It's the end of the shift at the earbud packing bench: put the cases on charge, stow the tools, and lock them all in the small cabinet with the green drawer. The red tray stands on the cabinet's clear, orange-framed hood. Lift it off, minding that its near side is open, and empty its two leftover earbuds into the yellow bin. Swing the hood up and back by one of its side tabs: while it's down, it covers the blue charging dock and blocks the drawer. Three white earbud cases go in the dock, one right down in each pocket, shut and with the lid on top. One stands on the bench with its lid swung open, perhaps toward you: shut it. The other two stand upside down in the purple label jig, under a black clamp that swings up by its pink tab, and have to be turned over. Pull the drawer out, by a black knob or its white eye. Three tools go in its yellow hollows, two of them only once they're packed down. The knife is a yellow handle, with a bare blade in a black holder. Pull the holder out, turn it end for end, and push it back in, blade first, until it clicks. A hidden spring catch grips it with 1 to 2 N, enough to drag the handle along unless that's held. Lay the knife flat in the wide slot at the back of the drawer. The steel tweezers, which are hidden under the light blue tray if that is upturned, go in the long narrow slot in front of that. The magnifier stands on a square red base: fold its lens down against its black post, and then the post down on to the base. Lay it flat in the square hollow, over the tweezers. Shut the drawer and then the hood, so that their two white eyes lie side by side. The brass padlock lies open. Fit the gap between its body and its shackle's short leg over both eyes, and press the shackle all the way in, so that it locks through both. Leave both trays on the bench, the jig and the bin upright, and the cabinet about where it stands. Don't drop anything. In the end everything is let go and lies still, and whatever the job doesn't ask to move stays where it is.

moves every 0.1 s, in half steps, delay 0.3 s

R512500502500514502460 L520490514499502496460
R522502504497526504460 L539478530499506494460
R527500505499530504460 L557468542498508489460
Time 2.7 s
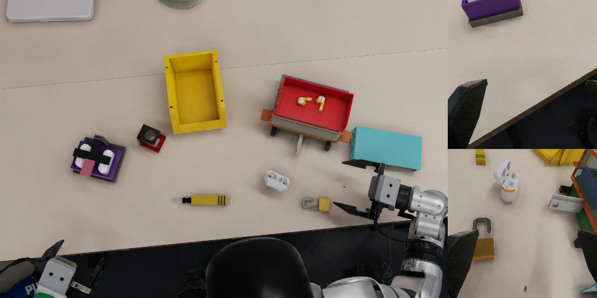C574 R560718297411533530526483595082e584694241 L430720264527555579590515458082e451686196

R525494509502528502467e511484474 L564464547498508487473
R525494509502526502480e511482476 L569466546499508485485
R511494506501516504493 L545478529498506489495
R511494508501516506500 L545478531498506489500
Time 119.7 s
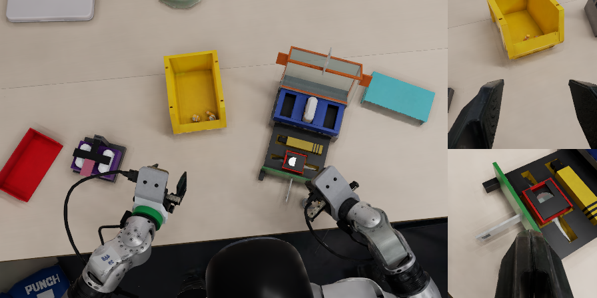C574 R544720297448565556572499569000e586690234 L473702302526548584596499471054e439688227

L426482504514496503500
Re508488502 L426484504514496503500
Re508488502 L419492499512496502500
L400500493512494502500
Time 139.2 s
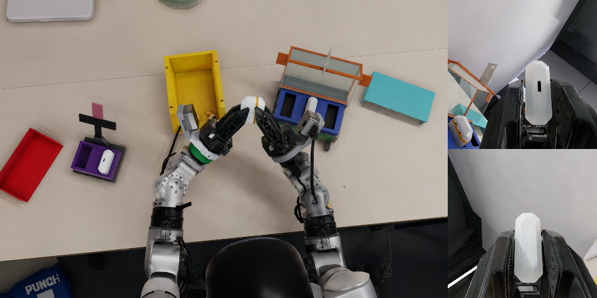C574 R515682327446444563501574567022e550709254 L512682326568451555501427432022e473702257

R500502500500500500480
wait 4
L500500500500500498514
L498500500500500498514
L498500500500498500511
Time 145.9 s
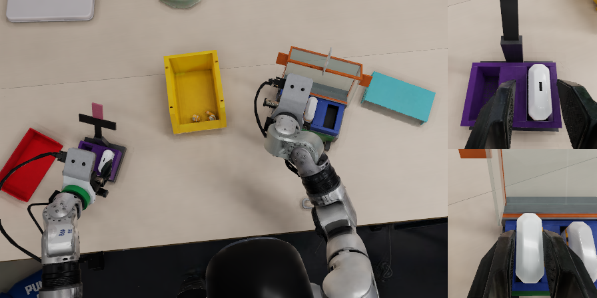C574 R538713344523562575596500471022e553695277 L437719311519561577596503474033e437685232

R499524496 L507514505
R497518495 L506510503
R497512495 L506506501
R496510497 L508504500
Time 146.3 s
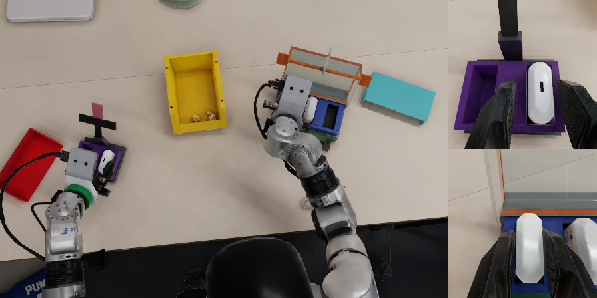C574 R538715344523562575596500471022e553695276 L437721312519561577596503474033e438686233

R498510498 L508504500
R499508496 L506504499
R499506496 L506504499
R498504498 L504502501
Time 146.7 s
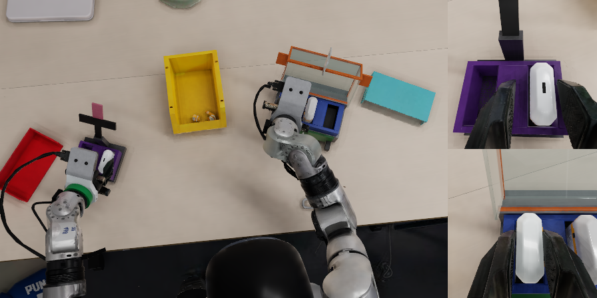C574 R538716344523563575596500471022e553695276 L437721312520561577596503474033e438686233

hold
hold
hold
hold
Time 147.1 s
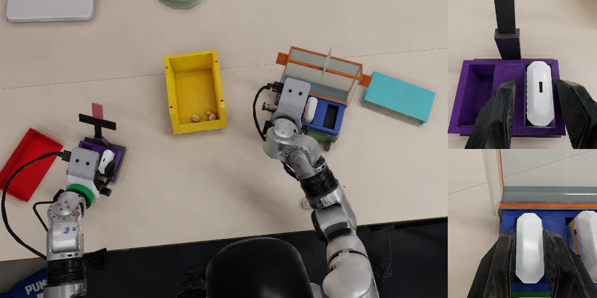C574 R538717343523563574596499472022e553696276 L438722312520561577596502473033e438687233

R500500500500500500514 L500500500500498500467
R500500500500500500513 L500500500500498500467
R500498500500500500510 L500498500500500500480
L500500500500500500480
L500500500500500500480
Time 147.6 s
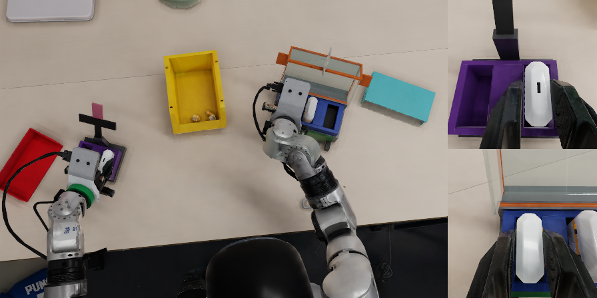C574 R538717343523563574596499472032e553696276 L438722312520561577596502473022e438687233

hold
R498482498 L500482500
R499466496 L500464500
R486462497 L500450500
R476470499 L502446500
R471494501 L520448504501502486490
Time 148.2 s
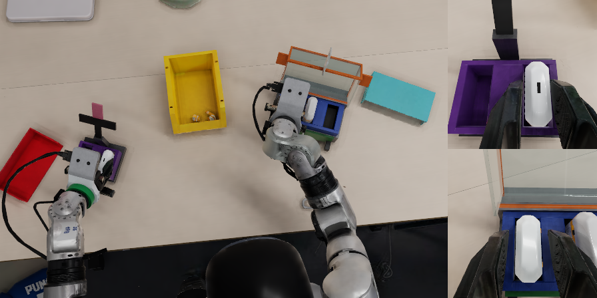C574 R538714343523562575596498472033e552695276 L438720312520561576596503472022e437686233

R477514502 L539450508501504472490
R491518502 L555460511500508459490
R497512504 L561468510500510455490
R500510500 L565474510499510453490
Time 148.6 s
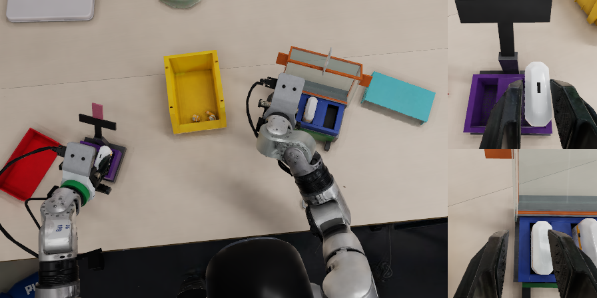C574 R533712343522563574596500472033e550694278 L440711313524560576596497472022e436683234

R500510498 L564476508497508453490
R499494496500498500500 L563472510499510451490
R499478496500498502500e488502500 L563472510499510451490
R492468486508494514500e496514487 L563472510499510451490
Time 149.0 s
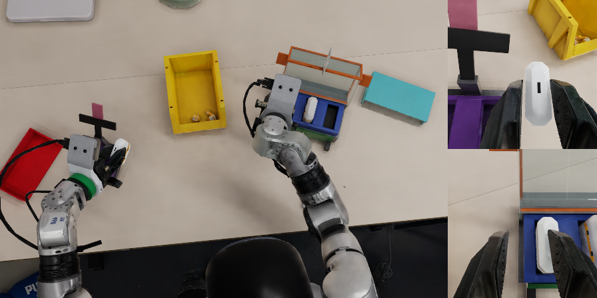C574 R533712343523562575596500471033e549694278 L451707315542552574590473467022e438684238

R491466482514490525500 L568472509497510451490
R494464478523490531500 L566470508499510451490
R484468475522486535500 L563468510499510453490
R481464474523486537500 L561468512499510453490
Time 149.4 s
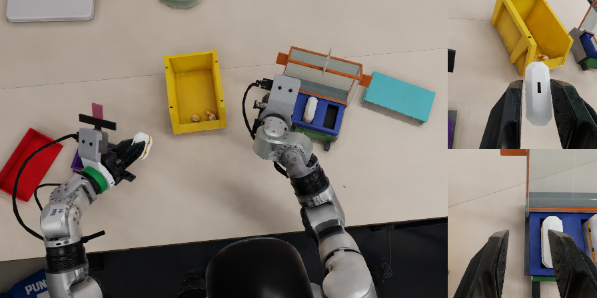C574 R532708341517560578596506474033e549696276 L462703317559538571577448463022e440687242

R482462476523486537500 L565470510499510453490
R482464476521486537500 L563470510499510451490
R483466474521486537500 L563466510501512451490
R483466474521486537500 L563466510501512451490
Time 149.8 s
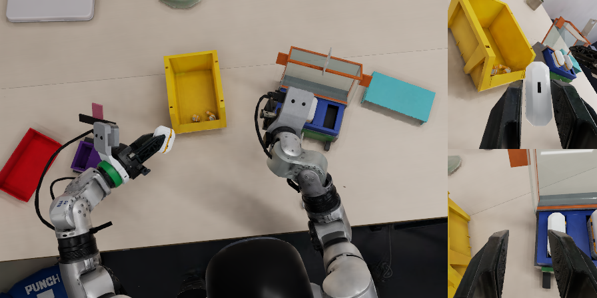C574 R529703337499551586595528484033e552701269 L473698319571520568558429460022e445691246

R483468472521486537500 L563464510501512453490
R483466472523486537500 L563464510501510451490
R483466472523486537500 L565464510501512451490
R485466473522486535500 L563464510501510451490
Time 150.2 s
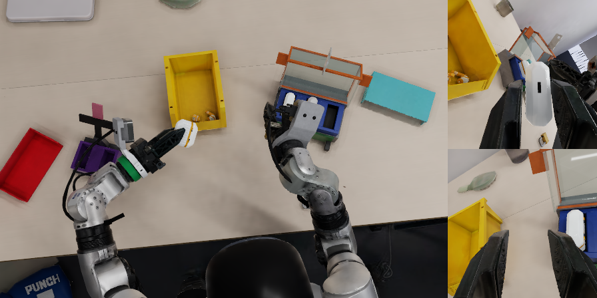C574 R526698333482538591587549497033e555705262 L484694320577500563534416459022e451695250

R486466475522486535500 L563462510501512453490
R489468473522488535500 L566464508501512453490
R487468473522488535500 L566466508501514453490
R489468473522488535500 L568466507501514451490
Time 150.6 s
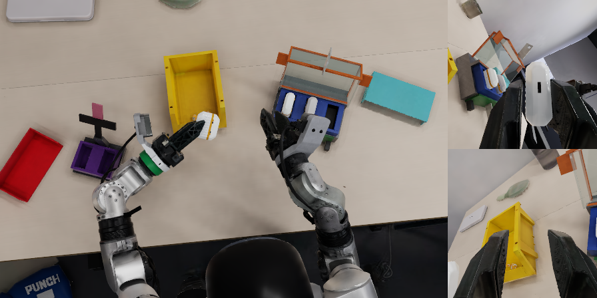C574 R523692328467521592574566512033e556707255 L494690323577479560508409458022e458699253

R489468471522488535500 L566466508501512453490
R489470471522488535500 L564468506502512456490
R488472475520488532500 L558470505502512460490
R489482482514490521500 L542480502501510472490
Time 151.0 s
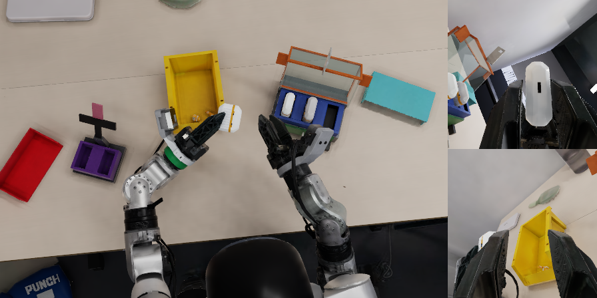C574 R520687323457500590557578527033e556709247 L505685325571458556480411459022e467700257

R486492499508494514500 L527488497503508486490
R481498513502496509500 L517492495503504496490
R480498519501496506500 L518492493
R486504511 L518490493504506501490
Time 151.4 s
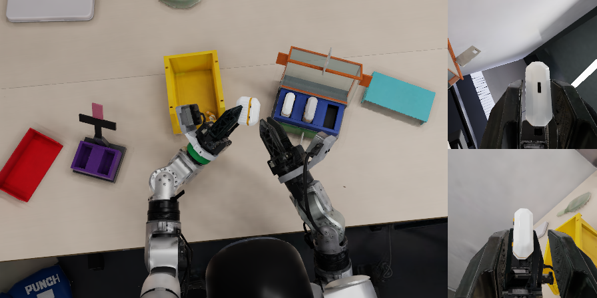C574 R519681321454484587543582538033e554710244 L510682327563445555463416460022e473700260

R490508508 L516492493502506498490
R490508510 L516492493502506498490
R488504512 L513492494
R490506512 L509492496
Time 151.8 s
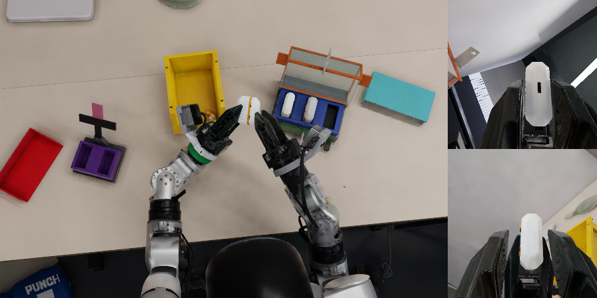C574 R517680324453481586541582540033e552710247 L511682326564445554463416460022e473699260

R490508512 L502494498
R490510508 L502496498
R493510505 L502496498
R496510499
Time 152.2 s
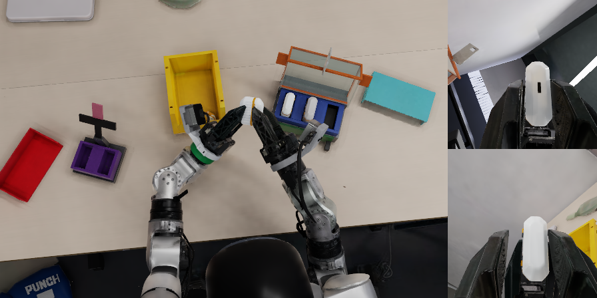C574 R515679326453480586540582541033e551710249 L512681326564445554462417459022e474699260

R496508499
R496508499
R496508499
R496506497
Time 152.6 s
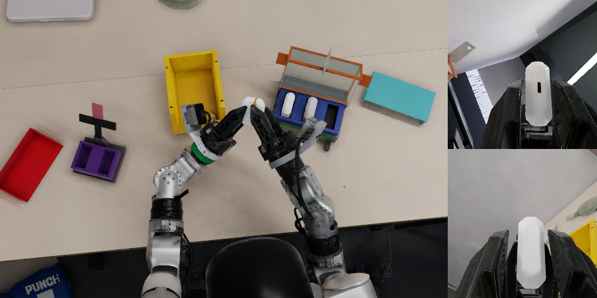C574 R515680327453481586540582540033e551709250 L512681326564444552461417460022e474699260

R498506498
R500504500
hold
hold
hold
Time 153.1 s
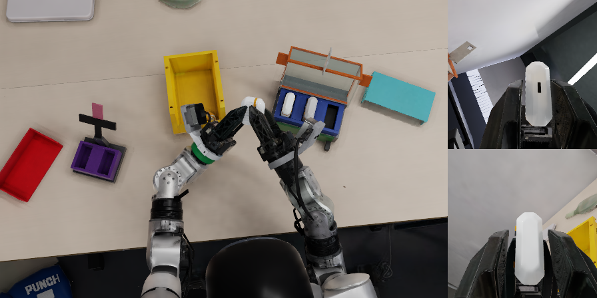C574 R514680326453482586540583539033e551709250 L512681326564444553461417460022e474699260

hold
R500500500500500500467
R500500500500500500467
R500500500500502500480
R500500500500502500480
R500500500500500500480
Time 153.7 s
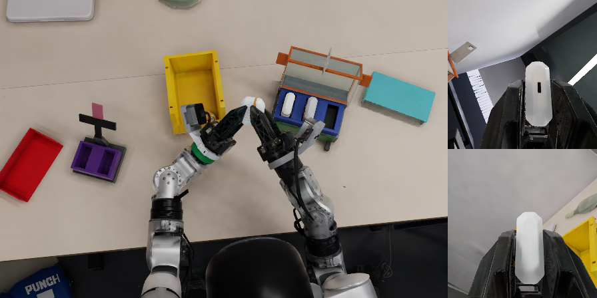C574 R514680326453482586540583539022e551709250 L512681326565445553462417460022e474699260

hold
hold
hold
hold
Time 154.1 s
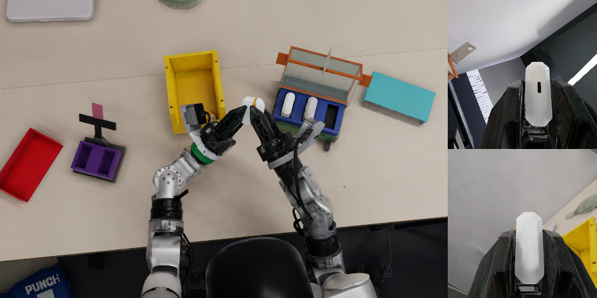C574 R514680326453482586540583539022e551709249 L512681326564445553462417460022e474699260

L500500500500500500514
L500500500500500500514
L500500500500500500512
hold
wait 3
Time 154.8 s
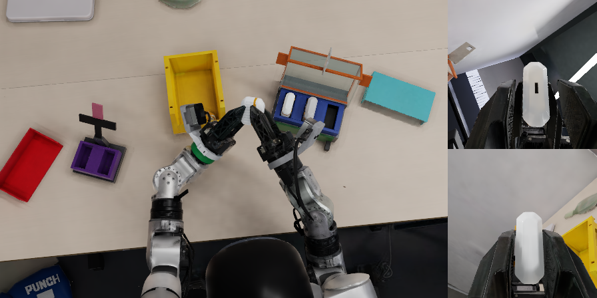C574 R514681326453482586541582539022e551709250 L512681326564444553461417460034e473700260

R510504502495504493490 L485516485
R522508504489508484490 L467532471
R529508506486510477490 L462538462504498513500
R533504508486510477490 L473536462507498526500
R535506509484510477490 L490528469511496539500
R537508509484510475490 L499526475510496545500
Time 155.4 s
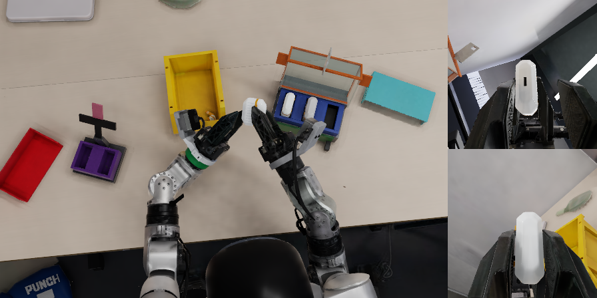C574 R517683327455491589549580533022e553709251 L507685323564445554463417459034e471701257

R539508508484510477490 L502522480509494547500
R541508510486512477490 L499524482509492549500
R543508510486512477490 L499524484509492549500
R545510511484512475490 L497524483511492549500
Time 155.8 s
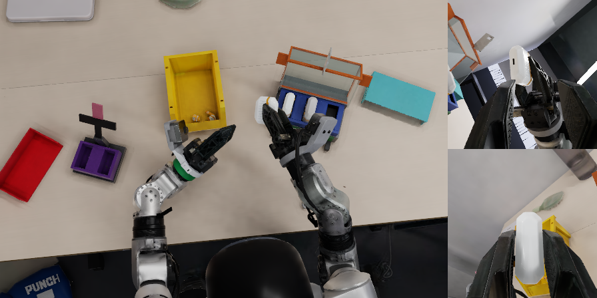C574 R523685329460507591564574522022e558707255 L505689317575458552484413453034e466703251

R545510511484512475490 L497526483509492547500
R547512511484512477490 L497528483509492547500
R551514512484512477490 L495528483509492547500
R551514512484512477490 L493526482509490549500
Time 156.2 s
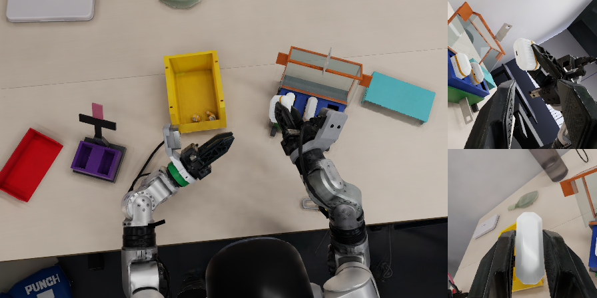C574 R530687330468521592576564512022e562704259 L505692314582476553510416447034e462704248

R550514514484512477490 L493526484509490549500
R552516514484514477490 L493526484509490549500
R552518514484514477490 L491528484509490549500
R553518512484514477490 L491528484509490547500
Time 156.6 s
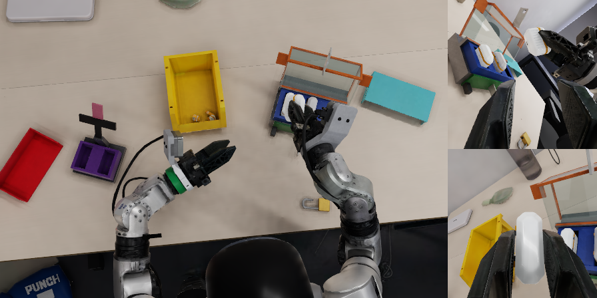C574 R537690332478534591585552501022e566701262 L505695311584496555534425443034e458703244

R551520512484514477490 L489528486509490547500
R549524511484512475490 L489528486509490549500
R547528511484512475490 L485530485509490549500
R547530511484514475490 L485528485509490549500
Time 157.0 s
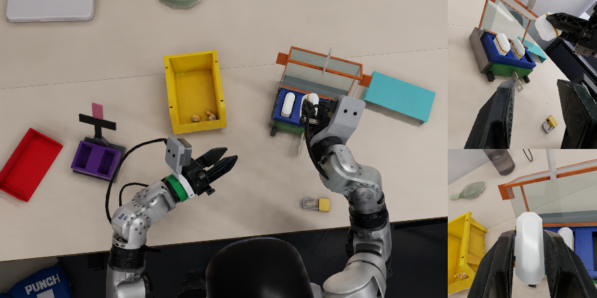C574 R545694333490545589592538491022e569698265 L505698307580514558554441440034e455702242

R546534513484514475490 L484528487509488549500
R548534513487516473490 L484528487509488547500
R537522509492512480490 L485520493506490532500
R533518508493510484490 L484518497507490528500
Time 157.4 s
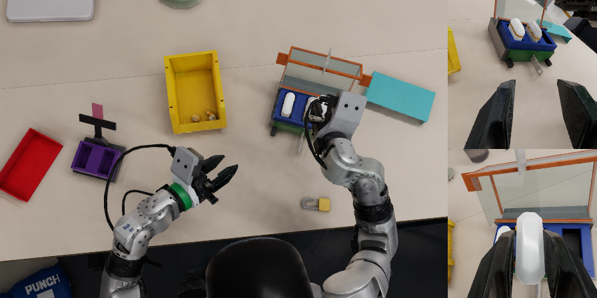C574 R551700334501555584596523483022e571696267 L505702304572532562569462439034e453701241

R531516510495510485490 L482518499505490525500
R531516510495510485490 L484516497505492527500
R527512509498510487490 L484514499504492523500
R523508508498508489490 L484514499504492521500
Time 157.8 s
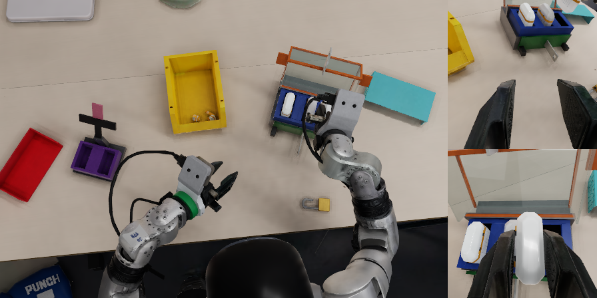C574 R555706335511560579597511478022e571695267 L504704302564541565576478439034e453701241

R523504508500508492490 L486514497503492519500
R521504508500508492490 L486512499504492521500
R521504508500508492490 L486512499504492521500
R521504508500508492490 L489514496503494519500
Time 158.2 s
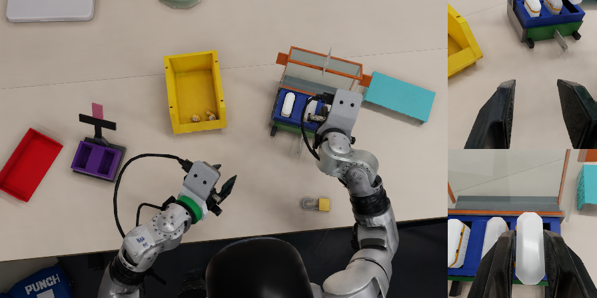C574 R558710335517562577597504475022e571695268 L503705301557546568579490440034e453701242

R517498507501506496490 L488512498500494512500
R513492507502506498490 L490508500499494506500e490494498
R511488506504504499490 L491506502e488492498
R511488506504504499490 L493504503
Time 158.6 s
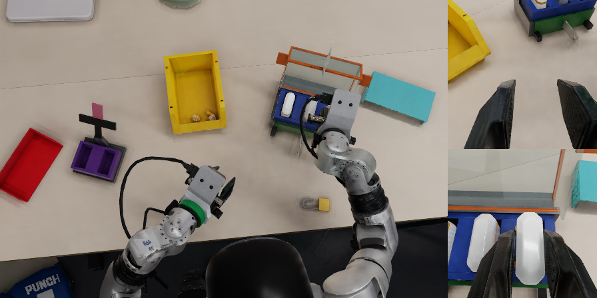C574 R559712336521563575597499474022e571695268 L503707300551550570581500441034e453701243

R511488506504504499490 L493504505
R513488507504506499490 L489506506
R511488506504504501490 L489504506
R509492506 L491502504
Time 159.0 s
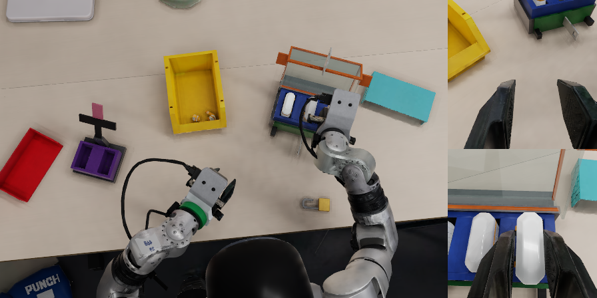C574 R559712336521563575597499474022e571695268 L503707299551550570581501441034e452700244

R506496503 L495500503
hold
hold
hold
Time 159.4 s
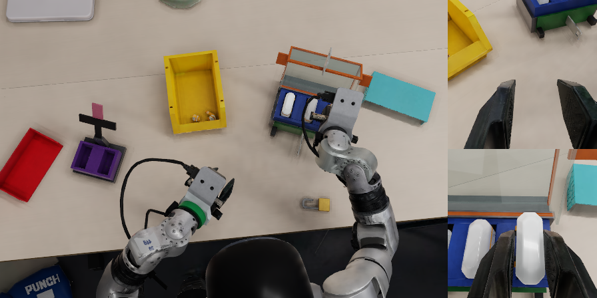C574 R561711336522562575596499472022e571695268 L502707300550551570582500442034e452700243

hold
R500510500
R502518500
R502520500
R498522498
R496522497
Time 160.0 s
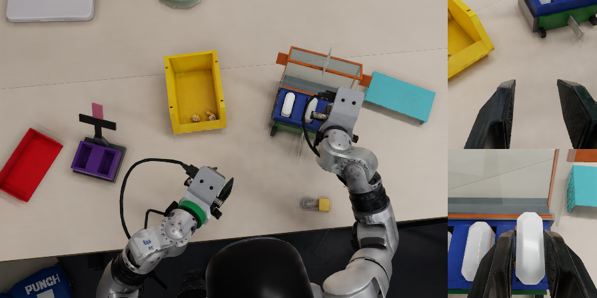C574 R561711337522561576596500472022e571695268 L502707300549551571582500443034e452700243

R496522497
R496522497
R496524497
R497522495
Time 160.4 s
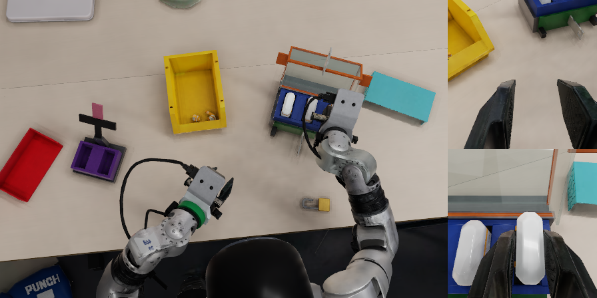C574 R561714337522561576596500472022e571695267 L502707300549551571582501443034e452700243

R497516495
R496510497
R496508497
R497508495
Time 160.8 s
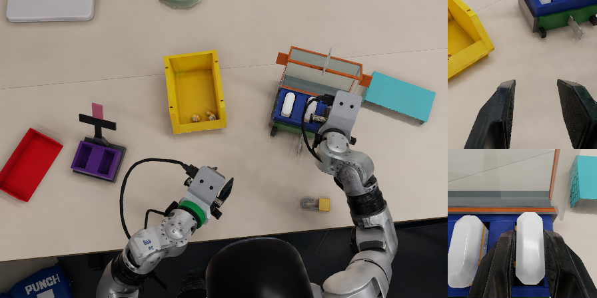C574 R561716337522561576596500472022e571696266 L502707300549551571582501443034e452700243

R497506495
R496506497
R496504499
R498502500
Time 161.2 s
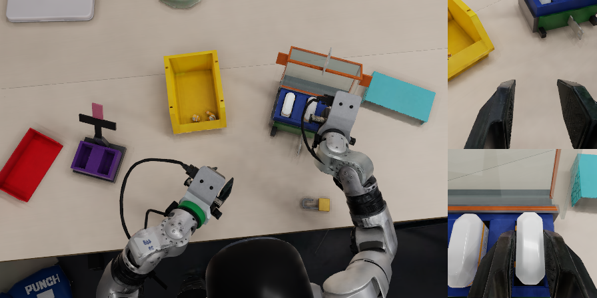C574 R561717337522562576596500472022e571696266 L502707300549551571582501443034e452700243

hold
hold
R500500500500502500514 L500500500500500500466
R500500500500502500513 L500500500500500500466
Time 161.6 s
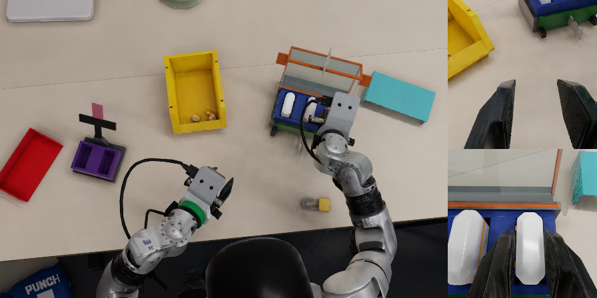C574 R561717337522562575596500472022e571696266 L502707300549551571582501443034e452700243

R500500500500500500510 L500500500500500500480
hold
hold
hold
